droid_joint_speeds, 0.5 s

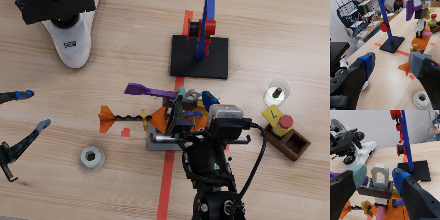R joints -15 11 -27 112 20 -19 -8, 308 -33 246, 94 26 -21, 18 -93 -33, 37. L joints 34 -77 10 90 -28 -19 -52, 249 212 255, 64 -76 -14, -76 -60 -25, 45. Camera 56 -18 910, 31 4 -95, 12 -99 0

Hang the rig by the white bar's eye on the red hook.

[0.02, 0.00, -0.02, -0.01, -0.05, -0.01, -0.02, 1.00, -0.05, 0.05, 0.02, -0.02, 0.03, -0.03, -0.02, 0.50]
